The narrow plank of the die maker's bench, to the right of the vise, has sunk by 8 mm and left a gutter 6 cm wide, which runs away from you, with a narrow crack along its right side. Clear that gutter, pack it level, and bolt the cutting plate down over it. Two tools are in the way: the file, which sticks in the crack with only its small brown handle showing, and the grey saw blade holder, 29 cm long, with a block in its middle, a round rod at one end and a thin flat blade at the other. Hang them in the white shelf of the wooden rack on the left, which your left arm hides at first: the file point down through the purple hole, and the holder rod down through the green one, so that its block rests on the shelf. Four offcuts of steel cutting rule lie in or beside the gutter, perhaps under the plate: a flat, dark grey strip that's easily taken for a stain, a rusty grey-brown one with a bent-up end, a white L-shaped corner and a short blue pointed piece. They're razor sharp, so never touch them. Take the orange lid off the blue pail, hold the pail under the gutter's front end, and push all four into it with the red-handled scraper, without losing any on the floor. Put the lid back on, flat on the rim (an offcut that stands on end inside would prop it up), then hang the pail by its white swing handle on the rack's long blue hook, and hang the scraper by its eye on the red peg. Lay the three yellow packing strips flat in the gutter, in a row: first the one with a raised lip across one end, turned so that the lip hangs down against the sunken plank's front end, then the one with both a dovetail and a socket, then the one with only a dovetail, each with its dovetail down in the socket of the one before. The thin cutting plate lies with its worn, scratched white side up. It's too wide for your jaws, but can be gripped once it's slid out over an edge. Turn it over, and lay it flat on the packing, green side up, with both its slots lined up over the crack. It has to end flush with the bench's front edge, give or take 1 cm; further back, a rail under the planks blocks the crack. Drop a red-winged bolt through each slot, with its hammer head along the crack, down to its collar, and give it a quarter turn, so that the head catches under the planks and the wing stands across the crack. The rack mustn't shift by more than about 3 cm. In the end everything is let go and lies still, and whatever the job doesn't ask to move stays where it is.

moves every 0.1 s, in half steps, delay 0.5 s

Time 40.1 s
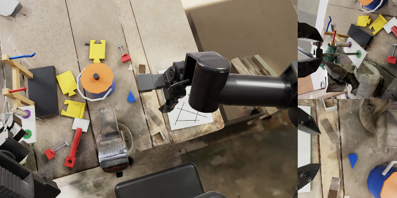C576 R513718303475597495481500598070e601645280 L412654272451568554428502431038e392625170

hold
hold
L500528500
L502556501
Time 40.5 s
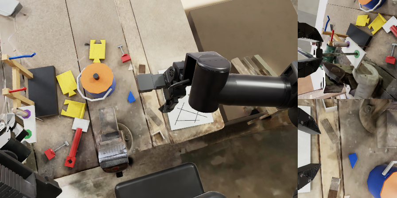C576 R513718303475597495481500598070e601645280 L412656271451568554428502431038e392626170

L505574498
L507576499
L507572499e501498498
L508562497
L506552496
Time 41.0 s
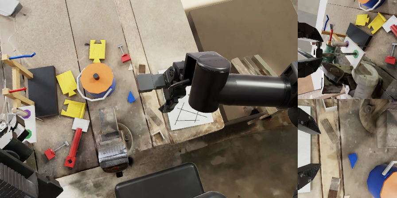C576 R513718303475597495481500598070e601645280 L411659272450568554428502431038e393627169

L506542496
L503534497
L503528499
L503520499
